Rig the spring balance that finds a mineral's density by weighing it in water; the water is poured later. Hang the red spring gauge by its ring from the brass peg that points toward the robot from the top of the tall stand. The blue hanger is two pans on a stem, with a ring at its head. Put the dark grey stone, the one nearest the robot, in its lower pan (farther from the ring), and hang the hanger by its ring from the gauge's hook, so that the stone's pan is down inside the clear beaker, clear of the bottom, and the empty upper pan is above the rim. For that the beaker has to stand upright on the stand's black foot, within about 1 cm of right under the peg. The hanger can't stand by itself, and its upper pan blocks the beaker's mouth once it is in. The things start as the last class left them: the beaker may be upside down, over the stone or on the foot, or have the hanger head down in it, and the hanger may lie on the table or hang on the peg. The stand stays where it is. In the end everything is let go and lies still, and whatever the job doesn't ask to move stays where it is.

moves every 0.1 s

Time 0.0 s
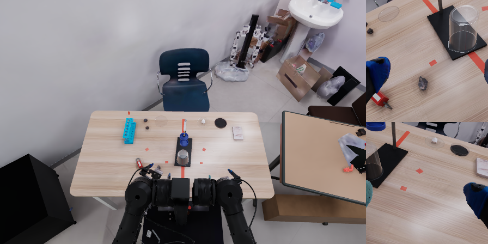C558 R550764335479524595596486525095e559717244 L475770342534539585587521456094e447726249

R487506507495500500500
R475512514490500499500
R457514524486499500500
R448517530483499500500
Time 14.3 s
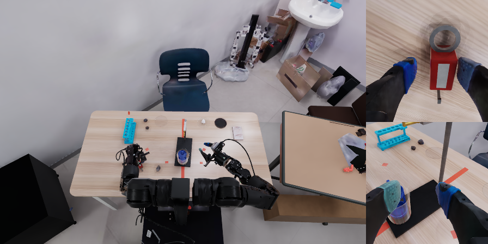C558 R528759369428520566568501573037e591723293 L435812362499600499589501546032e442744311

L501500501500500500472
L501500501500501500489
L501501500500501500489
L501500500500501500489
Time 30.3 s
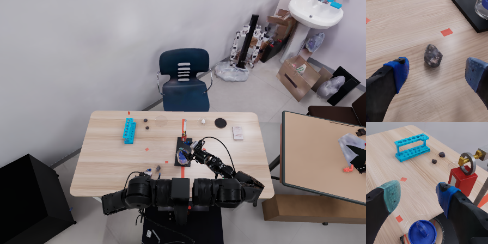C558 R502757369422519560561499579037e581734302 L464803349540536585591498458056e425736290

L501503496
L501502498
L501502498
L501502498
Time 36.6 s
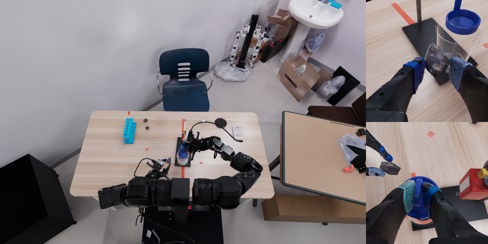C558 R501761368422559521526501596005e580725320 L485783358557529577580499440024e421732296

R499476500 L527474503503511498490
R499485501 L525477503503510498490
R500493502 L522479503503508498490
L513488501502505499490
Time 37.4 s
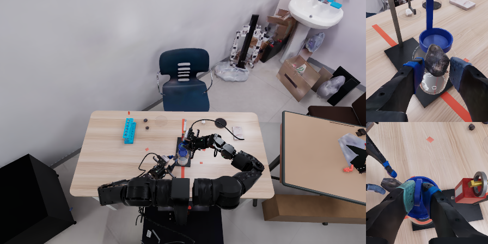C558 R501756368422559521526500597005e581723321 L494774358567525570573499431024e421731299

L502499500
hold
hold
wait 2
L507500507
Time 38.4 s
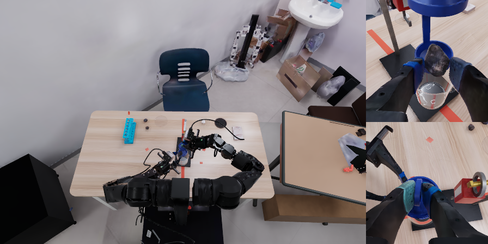C558 R501756368422559521526500597005e581723321 L501774365568526569572499430024e425735303

L514502517
L508505511
L503507505500500500490
L499507502499500500515
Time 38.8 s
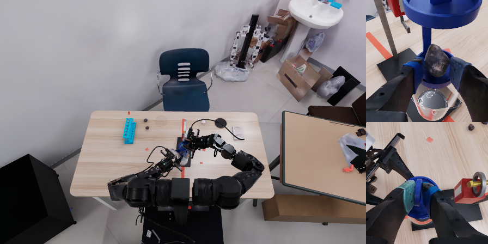C558 R501756368422559521526500597005e581723321 L504776368568526569572499430025e429738305

L500502501500500499515
L500501501500500499512
hold
L490500490
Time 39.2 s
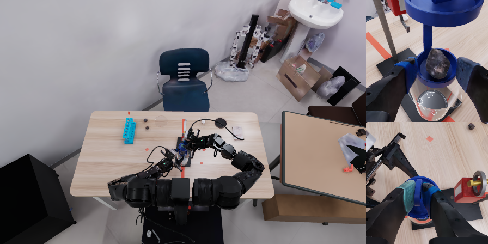C558 R501756368422559521526500597005e581723321 L504776368568525568571499429038e428737305

L480499479
L474492475499506500516
L475484479499512500516
L484470496501522499536e480472501
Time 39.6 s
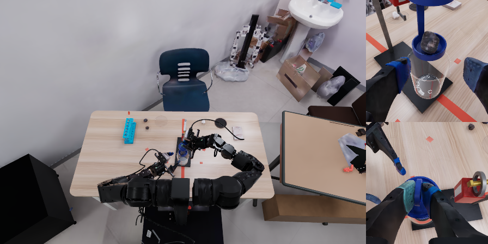C558 R501756368422559521526500597005e581723321 L496772359578526557560497420058e420729302

L491460511502529498528e489479512
L492462520504523499516
L491473518504516500500
L495487509502508500500
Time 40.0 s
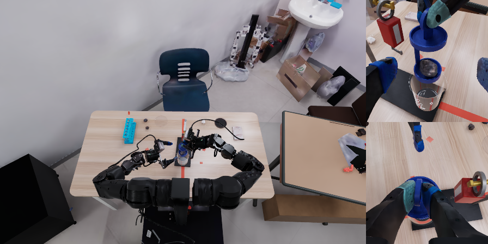C558 R501756368422559521526500597005e581723321 L495760362592522532533498406079e418724307

L496496506
L498500502
L499500501
L499500502
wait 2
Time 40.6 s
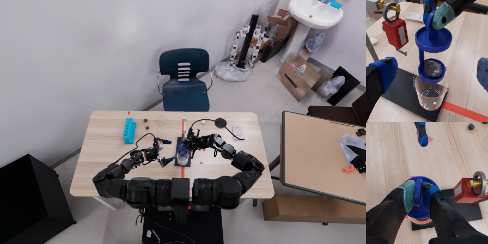C558 R501756368422559521526500597005e581723321 L494759364592522531532499405079e418724308

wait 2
L508502504500500500494
L517504508500499500494
L524505510499499500491
L525506509499499500494
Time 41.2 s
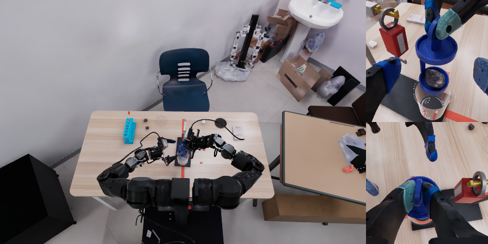C558 R501756368422559521526500597005e581723321 L500760367592522532533499406071e421728310

L522505509
L520505508
L511503505499500501465
L504502501499500501465e500497506
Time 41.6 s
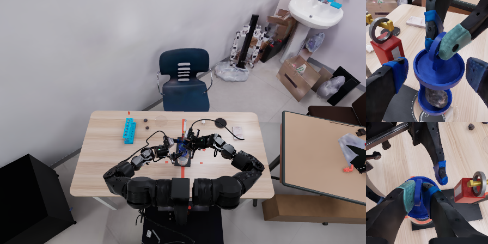C558 R501756368422559521526500597005e581723321 L506761369592522533534499406057e426731313

L501501499500500501477e498495504
L501500499500500500485
L500500499500500500485
L500500499500500500485
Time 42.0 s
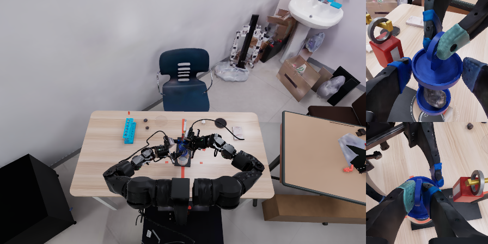C558 R502756369422559522527500596005e581723321 L507761369592522533534499406050e425730315

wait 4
R500501499500499499514
R500501499500499499513
R500500500500500500510
hold
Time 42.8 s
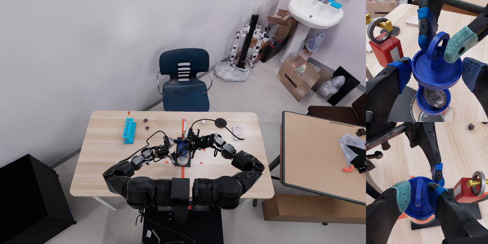C558 R502756368422559521526499597016e582723320 L507761369592522533534499406050e425730314

R510491498
R521482495
R528490493503506502533
R527502490505511504533
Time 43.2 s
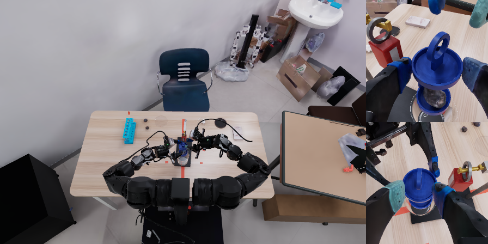C558 R508751367421556527530497595036e587720315 L507761369592522533534498406050e425730314

R519534483504518507540 L499500500501497501490
R510555480506524510536 L499500500501493501490
R504569477504523512536 L500501498500496501490
R503571477504521513520 L501502497
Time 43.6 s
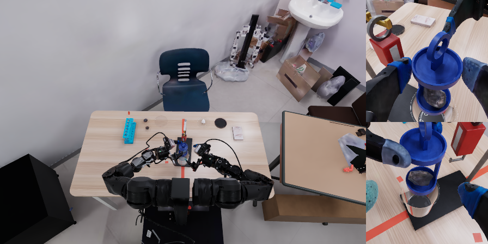C558 R511769362426537556559494581087e588726302 L507762369590523538539500408050e425730313

R504570485504520513510
R503569485504517512500
R504553491503513508500
R504540492502509504500e471525486
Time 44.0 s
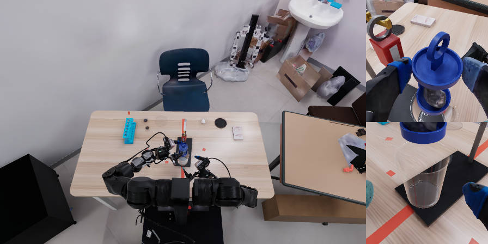C558 R511789358434522572574501567093e577739297 L507762369590523538539500408050e425730313

R504520496501505501500e484513491
R503510498
R502503500
R502501500
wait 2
R494504508
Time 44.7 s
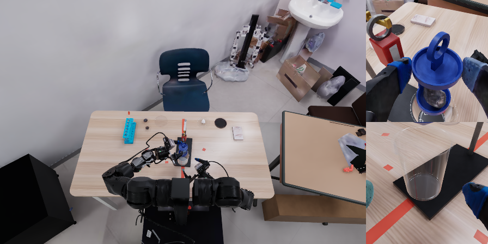C558 R512795357437521575577501564093e572743295 L507762369590523538539500408050e425730313

R487506517
R480506524
R480507525
R483508521500501500500
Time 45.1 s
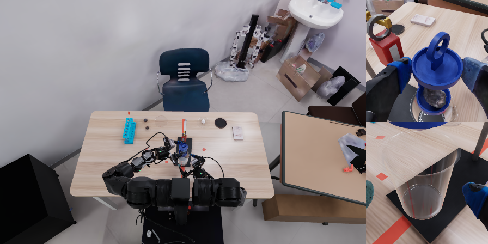C558 R505797366437521575577502564093e565746300 L507762369590523538539500408050e425730313

R486507518
R492504510500500499460
R498500505501500499460
R500500501500500499471
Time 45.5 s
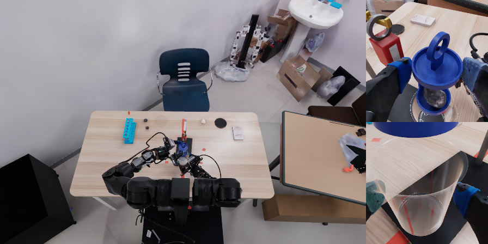C558 R502798369438521576577502563068e561747303 L507762369590523538539500408050e425730313

R500500500500500500484
R500501500500499499484
R500501500500499499484
R500494503 L499505501500499499490
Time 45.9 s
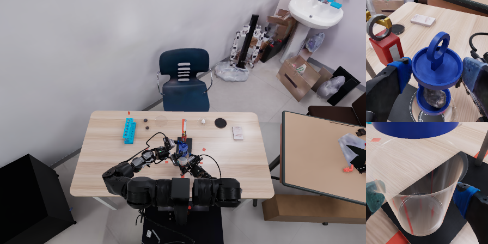C558 R502798369438522575577501564068e561747303 L506762369590523538539500408050e425730313

R501488506 L498510502499498499490
R502490505 L499513501
R501493504 L502511499
R501497501 L502510499
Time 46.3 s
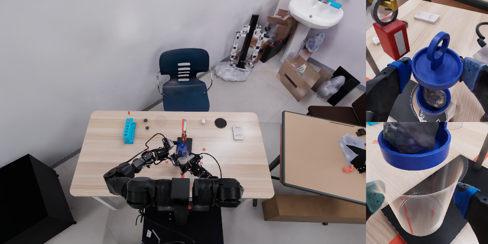C558 R502796370437522575577501564068e563747303 L505766370589523540541499409050e426732313

R501498501 L501511499
R501499501 L502507498
L502503498
L503499499
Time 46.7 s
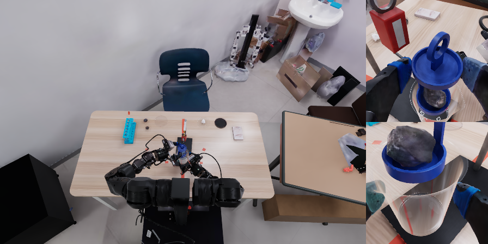C558 R502796370437522575577501564068e563747303 L505769370588523540542499409050e427732313

L502499499
L502499499
L502499499
L502499499
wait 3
R499500501 L500502499501501500490
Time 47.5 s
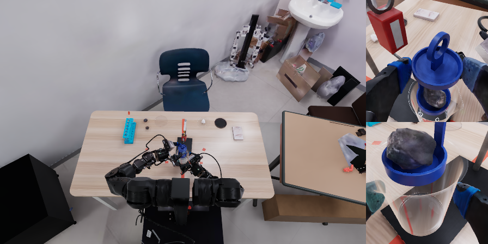C558 R502796370437522575577501564068e563747303 L506769370589523540541499409050e427733313

R498500502500500501490 L500505499501503499490
R497499502 L499510500
R497499502 L499512502
R497499500 L499512502
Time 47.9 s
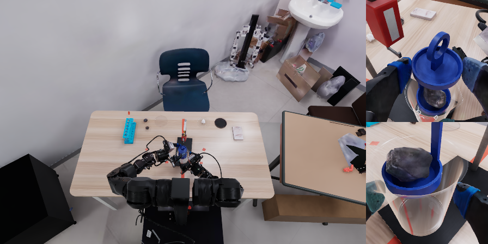C558 R503796371438521575577501563068e563747303 L506772369590522538539499408050e428734314

R497499500 L499513501
R497499500 L499514501
R497499500 L499515500
R498499502 L499514501
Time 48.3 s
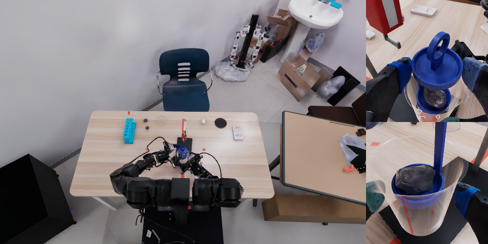C558 R502796371437521575577501564068e562747304 L506777370590521538539499408050e431736315

R499500503 L499514502
R500500510 L500511511
R500500516 L500508517
R500499521 L499502523
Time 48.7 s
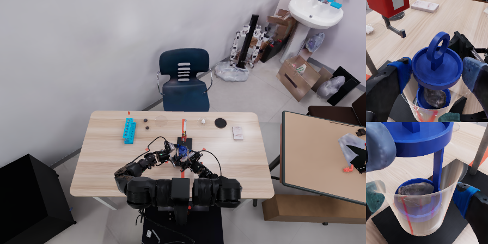C558 R502796375437521575577502564068e561747306 L506781374590522537538498408050e435737317

R500499520 L499500523
R501499512 L499499514
R501500505 L499499506
L499500502
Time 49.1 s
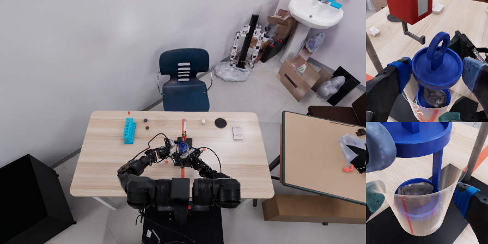C558 R503796379437521575577501564068e559746309 L506781378590522538539499408050e438738320

hold
hold
hold
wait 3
R500500503 L501499505500499501490
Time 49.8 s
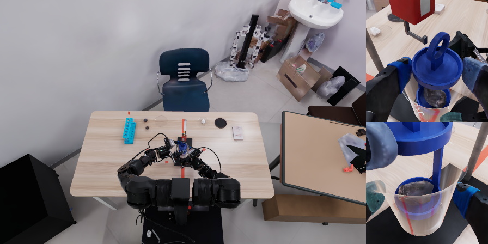C558 R502796379437521575577501564068e559746309 L506781378590522538539499408050e438737321

R500500507 L501499509
R502500513 L503499514
R504500516 L503499516
R505502513 L502502514
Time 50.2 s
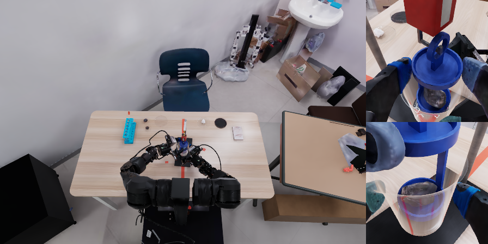C558 R503796383437521575577502564068e557746312 L508780382590523538539499408050e441737323

R504505509 L501507509
R502508504 L500512504
R501510501 L499513501
R501507500 L499508501
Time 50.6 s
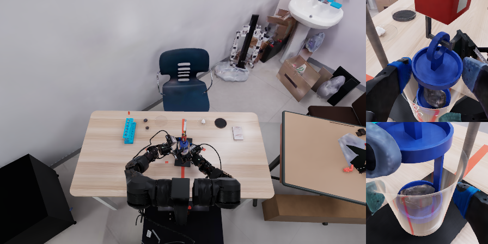C558 R504798386438520576577502563068e553746315 L508784385590522538539499408050e446738325

R501504499 L499504501
hold
hold
hold
hold
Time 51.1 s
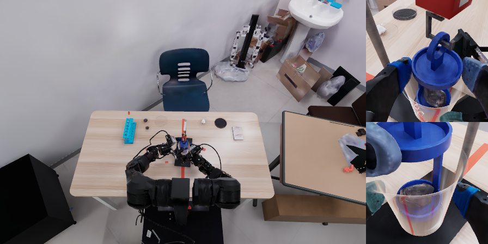C558 R504798386438520576578502563068e552746315 L508784385589522539540499408050e447738326

R500501499500500499526 L499502499
R501502500500500499526 L499503498
R500502499499500500520 L499503498
L500502499
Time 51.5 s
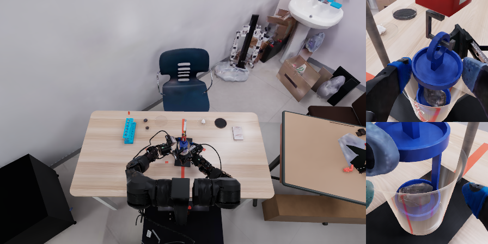C558 R504799386438521576578501563092e552746315 L508785385590522539540499408050e447738326

L500502499499499500525
L500502499499500500525
R509496490 L500502499500500501520
R518491480
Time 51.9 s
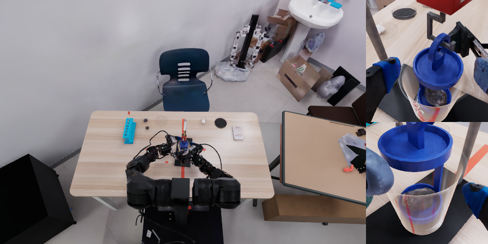C558 R505797384437521575577501564093e556745313 L508785385590522538539499408074e446738325

R528488469 L488496494
R529486464 L477492488
R523485470 L465489485
R518489478 L464486484
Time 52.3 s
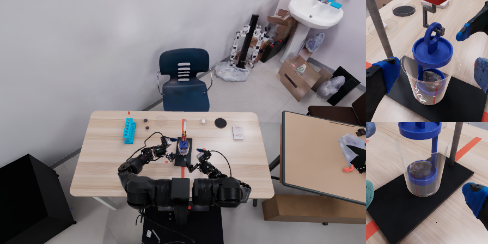C558 R515793372437521575577502564093e571743302 L499782380590523538539500408074e437736321

R509494490 L471487486
R504498496 L477491488
L489494493
L496497498
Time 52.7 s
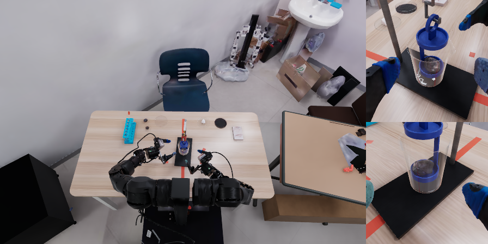C558 R516792369437521574576502564093e573742301 L491779377589524538539500408074e430733317

R502500501
R502500501
hold
hold
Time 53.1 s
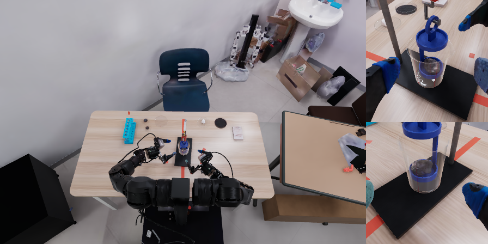C558 R517792370437521575577502564093e573742300 L492779377590523538539500408074e430733317

hold
hold
hold
hold
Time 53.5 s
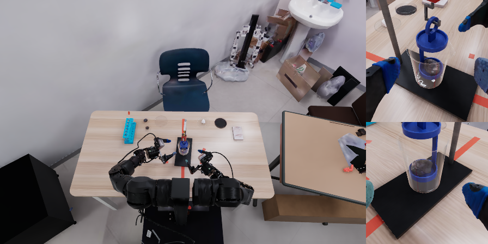C558 R517792370437521575577502564093e573742300 L492779377590523538539500408074e430733317

hold
hold
hold
hold
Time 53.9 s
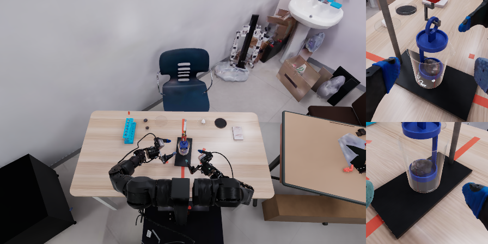C558 R517792370437521575577502564093e573742300 L492778377590523538539500408074e430733317

done
